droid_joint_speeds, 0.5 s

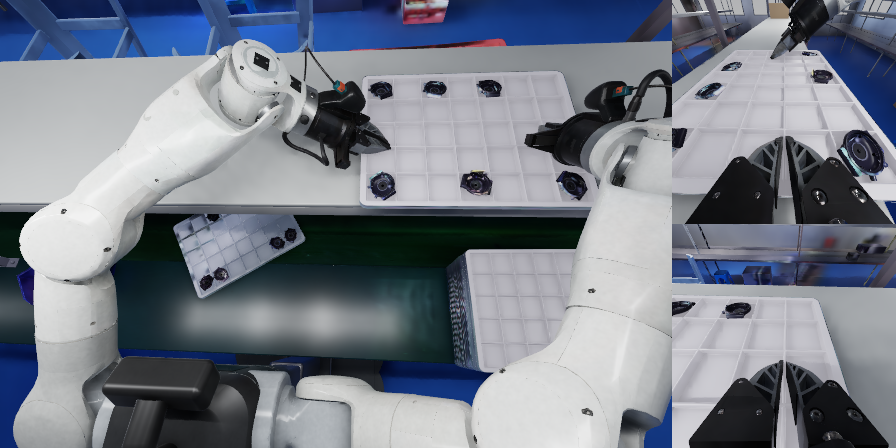R joints -95 44 74 -62 112 37 40, 485 -575 506, 75 1 -67, 1 -100 0, 3. L joints -33 -98 18 -44 -100 34 -50, 456 -278 510, 1 -81 -58, -100 -1 0, 3. Camera 121 -234 973, 36 7 -93, 4 -100 -6

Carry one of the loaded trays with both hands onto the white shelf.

[-0.05, 0.00, 0.03, 0.02, 0.02, -0.01, -0.02, 1.00, 0.03, -0.03, 0.02, 0.07, 0.02, -0.02, -0.05, 1.00]
